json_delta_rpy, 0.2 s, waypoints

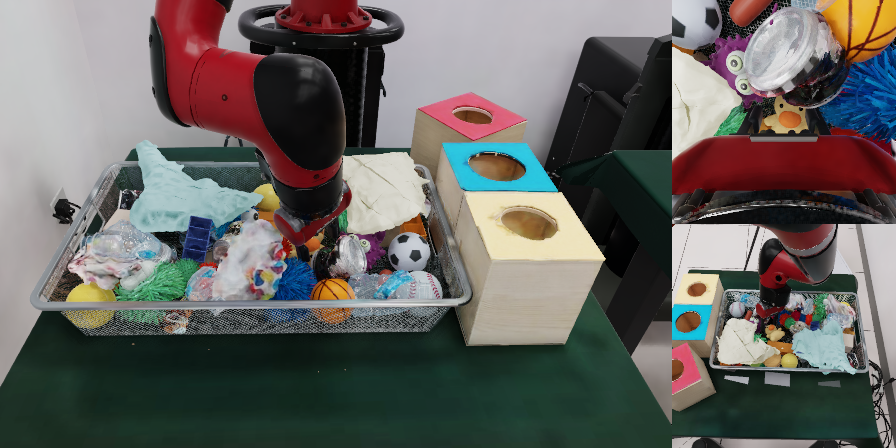R 609 -36 53, -32 11 -94, 59 -75 -29, 45. Camera 1177 -68 521, -79 8 -61, 7 100 4

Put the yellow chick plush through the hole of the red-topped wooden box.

{"arm": {"position": {"x": -0.1, "y": -3.1, "z": -0.8}, "rotation": {"roll": -0.2, "pitch": -0.2, "yaw": -0.1}, "grip": 1.00}}
